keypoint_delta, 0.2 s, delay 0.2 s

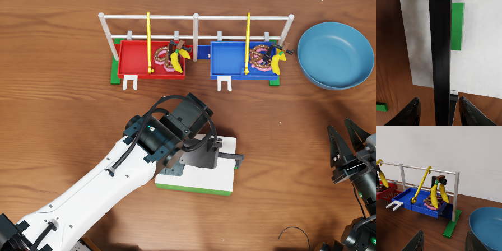R 287 664 228, -36 4 93, 93 0 36, 34. L -40 762 215, 3 96 26, -12 26 -96, 33. Camera 901, -1 94 33, 100 1 0

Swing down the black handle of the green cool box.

R500500500 L499500501503495517498504483
